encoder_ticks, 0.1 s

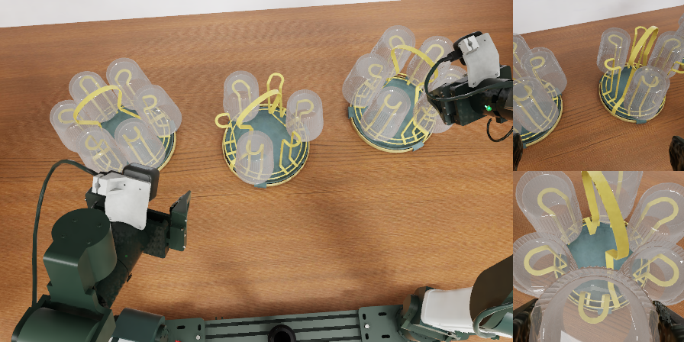R joints -21 90 80 -50 -24 -34, 383 -318 234, 59 21 -78, 35 -94 1, 68. L joints -16 34 52 -49 3 1, 210 179 303, 82 -29 -50, -33 -94 1, 93. Camera 15 32 903, 34 0 -94, -6 -100 -2
1811,3067,2954,1483,1772,1656,68,1867,2432,2645,1487,2085,2064,93

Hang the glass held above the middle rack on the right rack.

1832,3070,2895,1540,1813,1657,27,1867,2432,2645,1487,2085,2064,93
